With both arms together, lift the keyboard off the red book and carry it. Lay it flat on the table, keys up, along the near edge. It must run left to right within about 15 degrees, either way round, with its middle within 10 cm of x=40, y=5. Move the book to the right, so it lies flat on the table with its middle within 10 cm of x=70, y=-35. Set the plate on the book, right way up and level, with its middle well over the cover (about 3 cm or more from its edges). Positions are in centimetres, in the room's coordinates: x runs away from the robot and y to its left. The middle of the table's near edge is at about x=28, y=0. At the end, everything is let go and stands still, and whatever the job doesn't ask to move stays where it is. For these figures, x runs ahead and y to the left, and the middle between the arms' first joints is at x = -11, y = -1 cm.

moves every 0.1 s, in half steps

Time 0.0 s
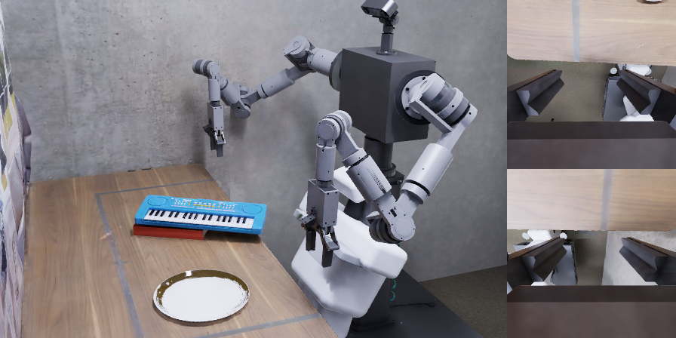C520 R462691811501600501466499594076e488654856 L542687583498600500462499593076e589656571

R500500494 L493504508497504501500
R502500488 L484510513494506504500
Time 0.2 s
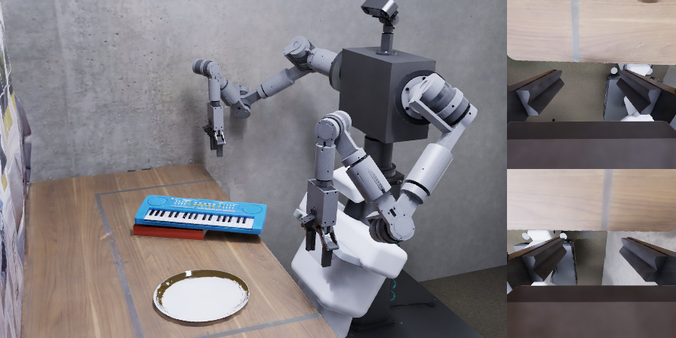C520 R462691810501600501466499594076e488654855 L541687583497600499464500593076e589656571

R503500474496502499500 L470522529487516506500e503492491
R503502463494504498500e488490498 L457532542480522508500e498490495
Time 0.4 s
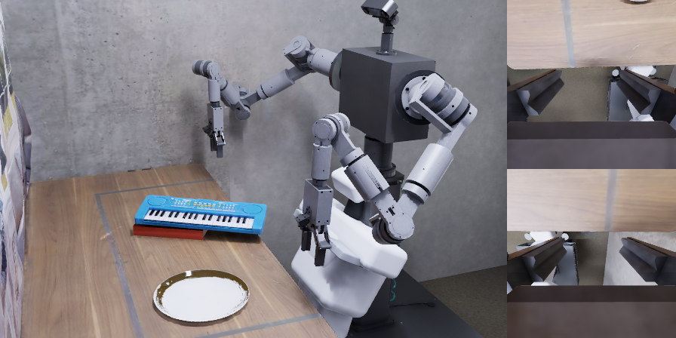C520 R463691807502600500467501594076e488654853 L537689587494600494472505596076e589656571

R504502448492504497500e484488490 L447540557476530513500
R503502439492502497500 L438544571473538516500
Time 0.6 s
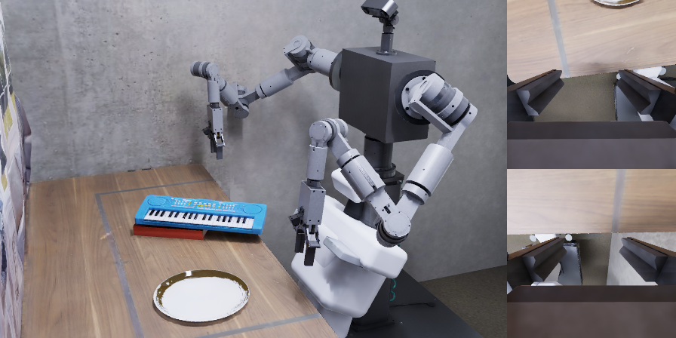C520 R463692801503600498469503595076e486653852 L532694594488598485483513598076e587656573

R505504423491504497500 L439542578472540518500
R506506415491506497500 L441536579472540519500
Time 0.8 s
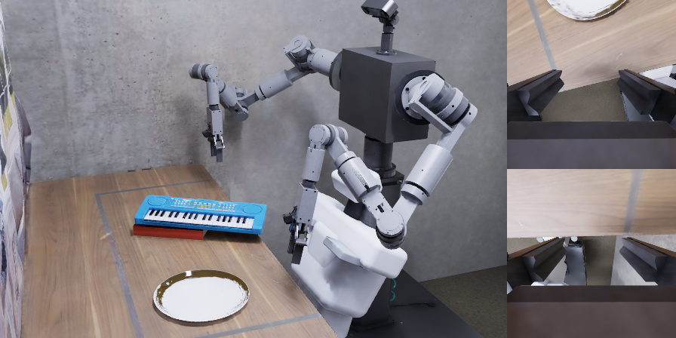C520 R463692793504600494471507595076e486654846 L525698602479595477497522597076e585657577

R506506415485504494500e495502468 L445530580473542522500
R506508419480502491500e499504485 L449526581475542523500
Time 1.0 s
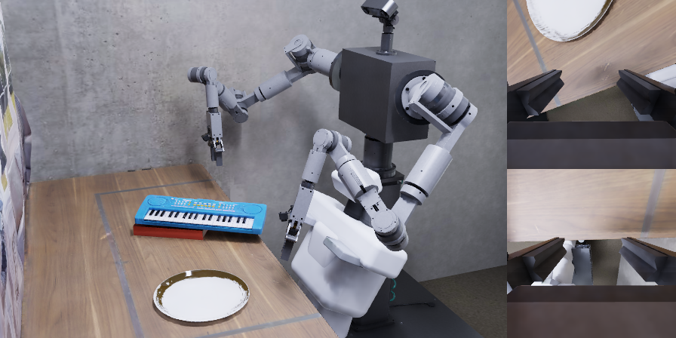C520 R464693784506599488473513595076e486655843 L519701610467590472510533594076e584658580

R505508427473500486500 L457522582475542521500
R507508428468498484500 L461518584475542521500e497520537
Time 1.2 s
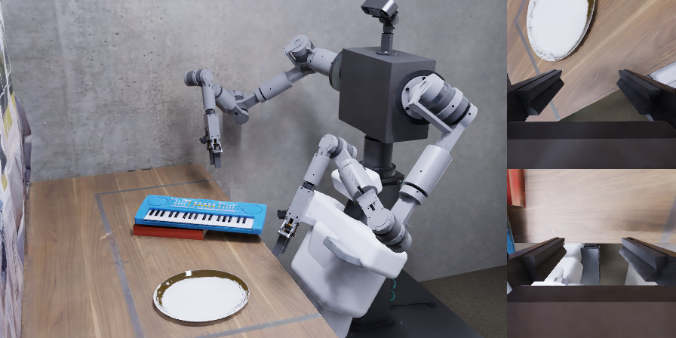C520 R464694776511597477474525593076e487656842 L515703619456585470522542588076e583659584

R510510427466498483500 L467514584477542523500e503524537
R509512424466500481500 L473510586479542522500
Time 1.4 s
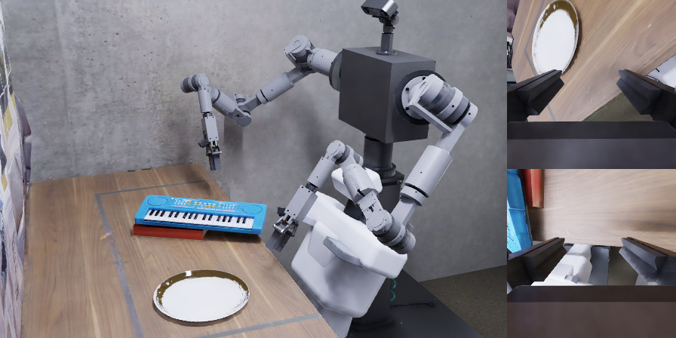C520 R464695768517592466475538589076e489659841 L512704628445578471532552579076e583662587

R509512422466500481500 L478504583479542522500
R509512422466500483500 L482500583478542524500
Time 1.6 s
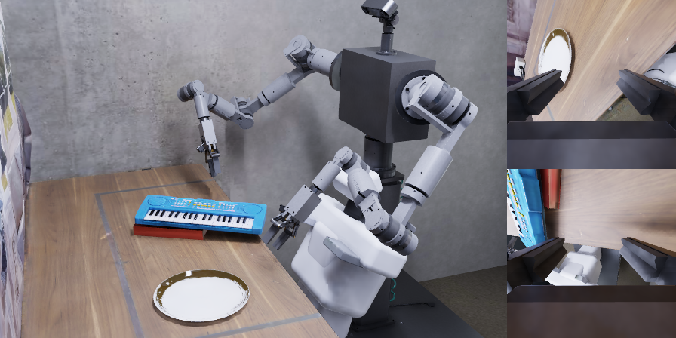C520 R465697760523586454478550584076e492662840 L510704637434571475539561569076e583662589

R510512421464500482500 L493496583478544524500e513514511
R507512422465500481500 L499494583479544522500e517514506
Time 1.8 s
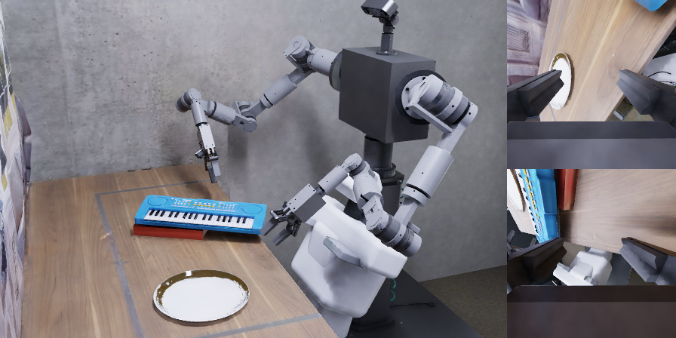C520 R466698751528578444481562576076e495664838 L509703646425563481544570557076e584663590

R507510422466500481500 L508496584481544523500
R508508420466500481500 L512496583481546523500
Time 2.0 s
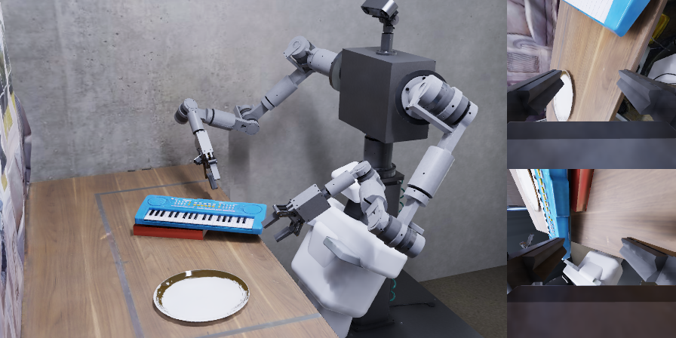C520 R466699743533568435486572568076e497666834 L510702655417555490547577544076e584663589

R510510421466500481500 L515500580480546520500
R507510422466500483500 L515502580480544520500e508500490
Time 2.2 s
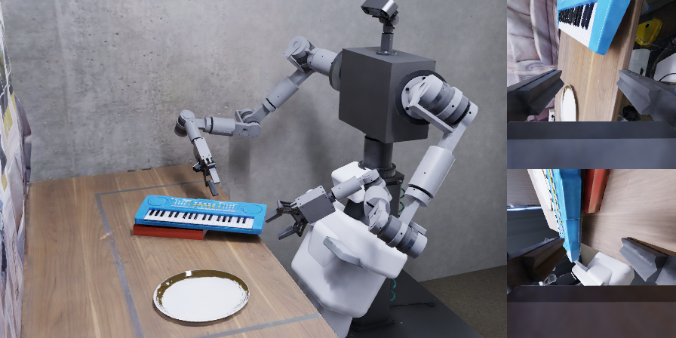C520 R467701734537557427490581558076e499668830 L512702664413549501547583529076e584663588

R507508430469500485500 L515506580479544518500e508500490
R506504438473500486500 L518512579479546516500
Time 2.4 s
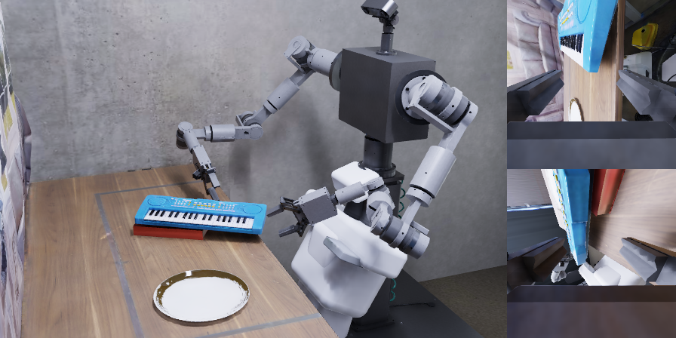C520 R468702728540547421495587549076e501668826 L514703672411544512545588515076e585663587

R503500450479500488500 L513510569482540515500
R502500460483500489500 L509508557485532512500
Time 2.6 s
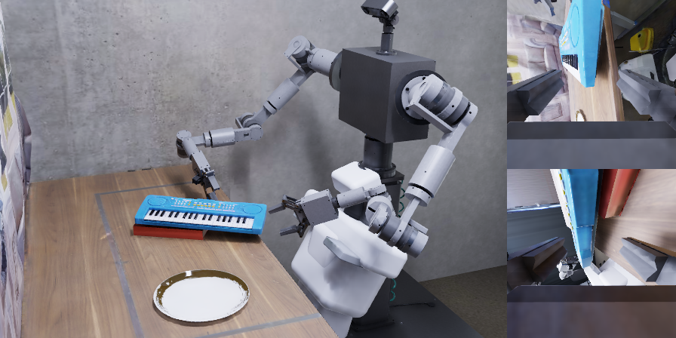C520 R469703723542539418498590543076e500668823 L515704679411540521542591503076e583661586

R501500473488500493500 L507506539491520507500
R500498483493500495500 L504504523494512504500e508502495
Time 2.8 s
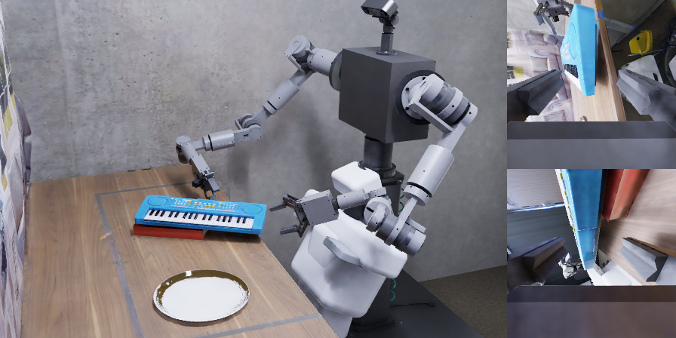C520 R469703720543536417501592540076e500668821 L515704683411539525540592497076e582660586

R498498493 L502504511497506503500e513504494
R499496497 L500504504
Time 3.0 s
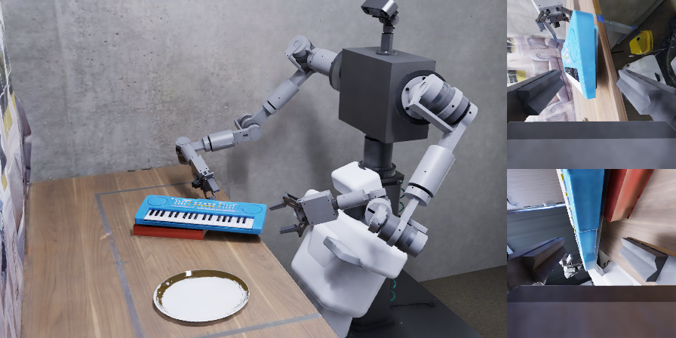C520 R469703720543535417501592539076e500667820 L515704683411538526539592495076e583661586

L499502502
hold
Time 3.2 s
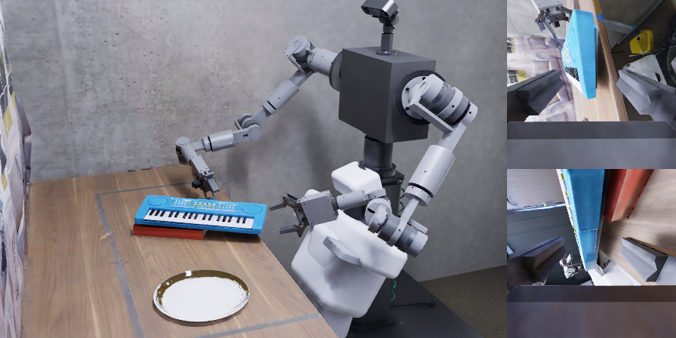C520 R469703719544535417501592539076e500667820 L515704683411538526538592495076e583661586

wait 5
R507504492 L494504504
R513508481 L485510507
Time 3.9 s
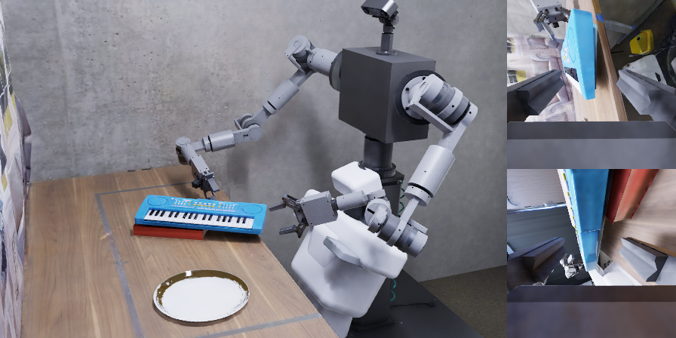C520 R469703718543534417501592538076e500668820 L514706684412538526539592495076e583661586

R521514467 L469516514
R527516457 L459518519
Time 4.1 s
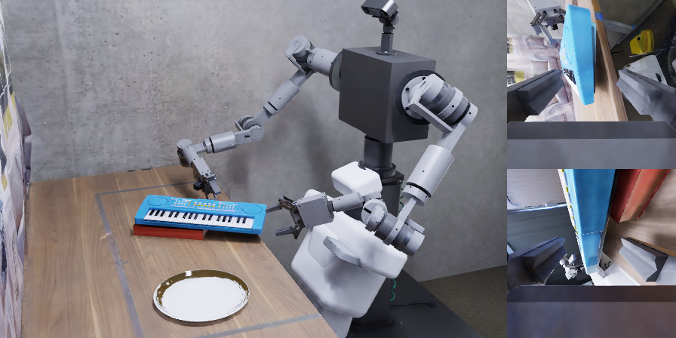C520 R471704714543534416501592538076e502668818 L511708685412538526539592495076e581661588

R527512457 L460512517e489500513
R523508461 L463506514e493500508
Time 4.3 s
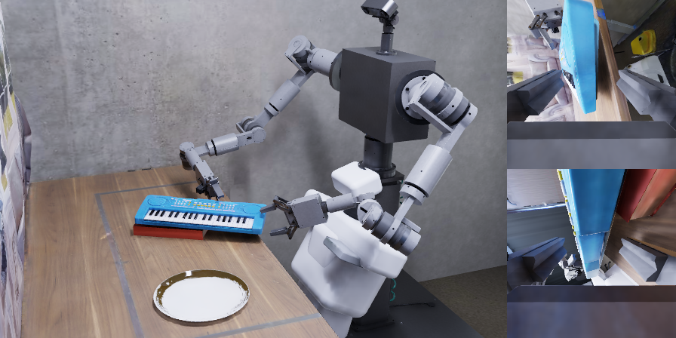C520 R474705710543534416501593538076e503669815 L507709687412538527539592496076e580661590

R516506468 L471504510
R512504473 L478502509
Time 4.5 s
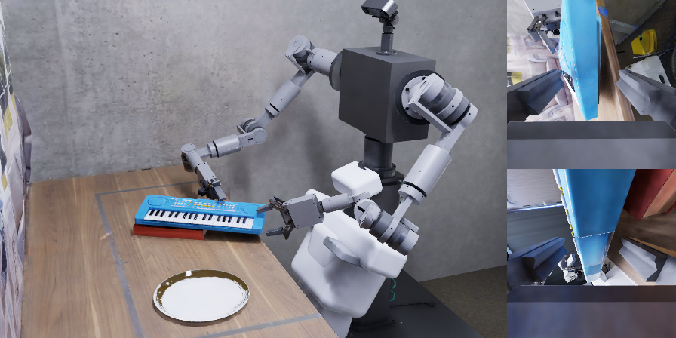C520 R476706707543534416501592538076e504669814 L504709688412538527539592495076e579661590

R507500486500500500491 L486500503500500500491
R503500497500500500491 L496500500500500500491
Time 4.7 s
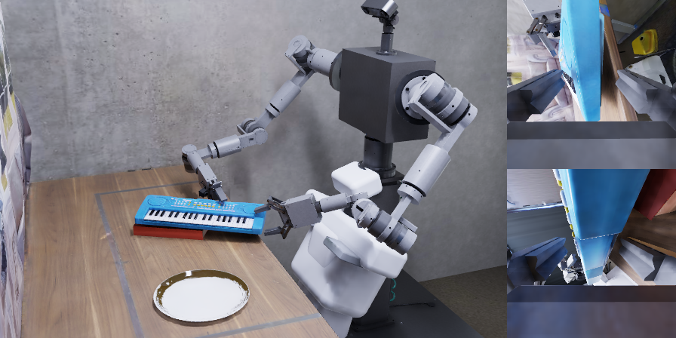C520 R476706706543534417501592538070e505669813 L503709688412538527539592495070e578660591

R500502500500500500482 L500500500500500500482
R500500500500500500482 L500500500500500500482
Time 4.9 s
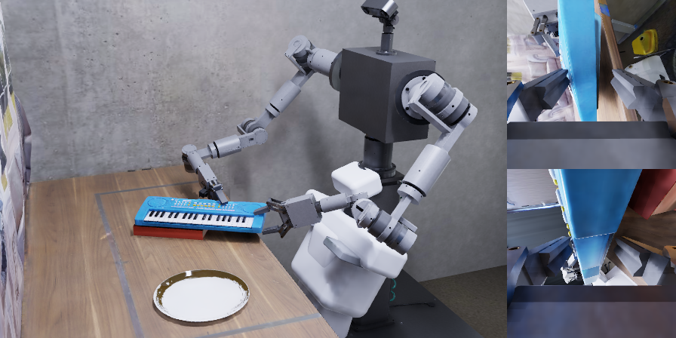C520 R477707706543535417501592539061e505669813 L503709688412538527538592495057e578660591

R500498500499500502482 L500500500500500500482
R500498500500500500482 L500500500500500500482
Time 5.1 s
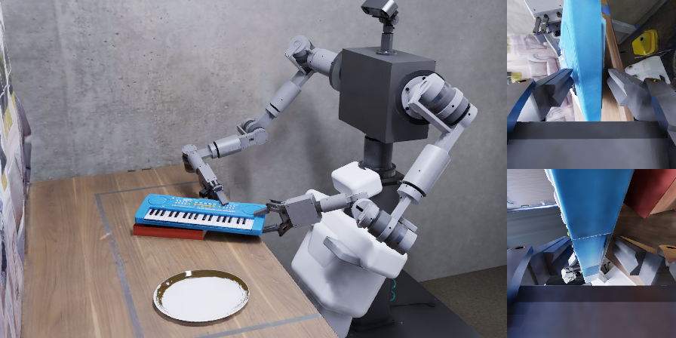C520 R477707706543535417500592539058e505669813 L503709688411538527539592496051e578660591

R500500500498500499491 L500500500500500500491
R501500498498500499491 L500500500500500500491
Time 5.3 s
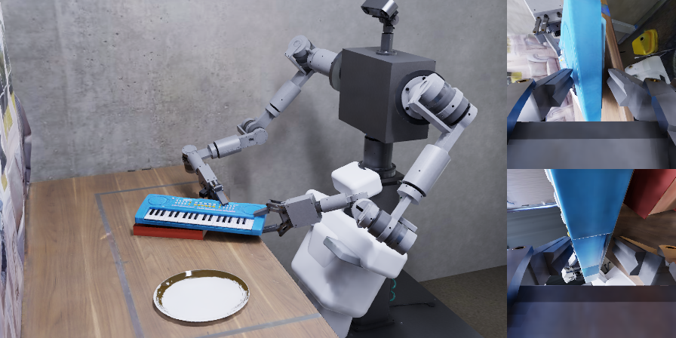C520 R477707706543534417501592538058e505669813 L503709688411538527538592496051e578660591

R501498498500500500491 L500500500500500500491
hold
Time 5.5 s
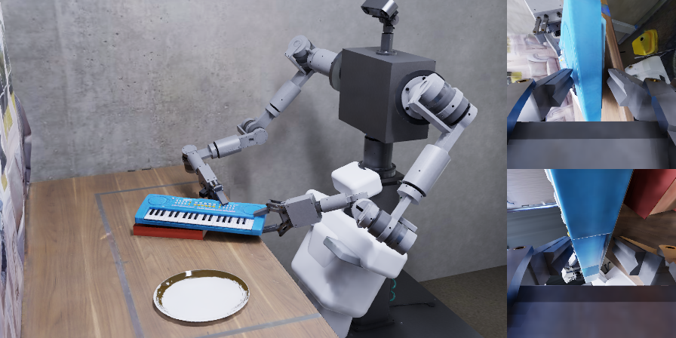C520 R477707706543535417501592539058e505669813 L503709688411538527539592496051e578660591

hold
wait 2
R502492501 L502492501
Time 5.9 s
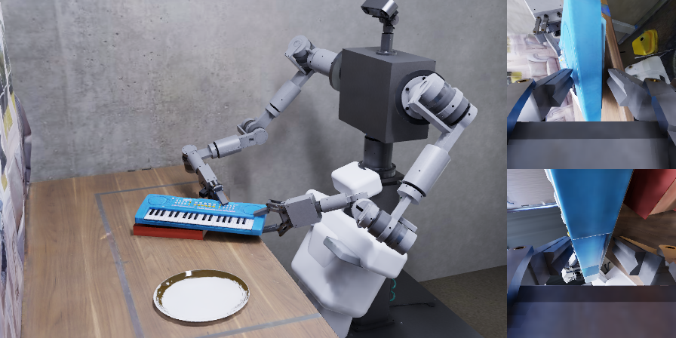C520 R477707706543535417501592539058e505669813 L503709688411538526539592496051e578660591

R502484501 L504482501
R505466498 L504464500498502499490
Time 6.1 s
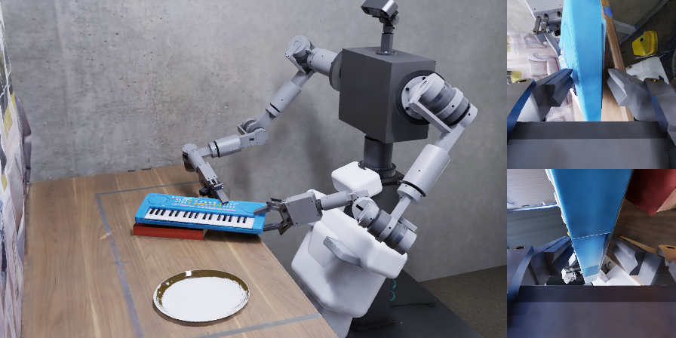C520 R477704706543535417501592539058e505670813 L503706688412539526539592497051e578660591

R507450498499500497490 L507448498
R522438498499502497490 L518434496498502499490
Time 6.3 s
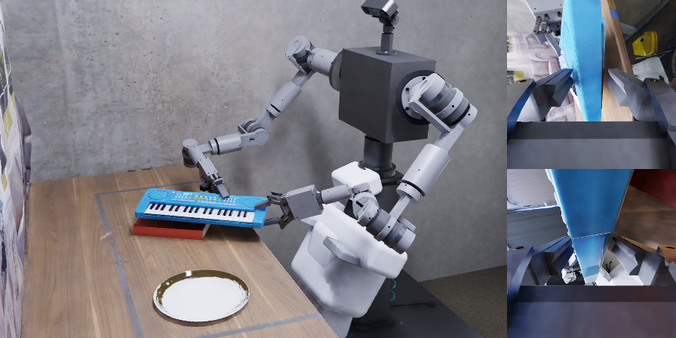C520 R478699705543534416502592539058e506670814 L504700688412539527540592497051e577658589

R533432497 L530428494499504497490
R534452489498514499490 L524450475498516499490e522470429
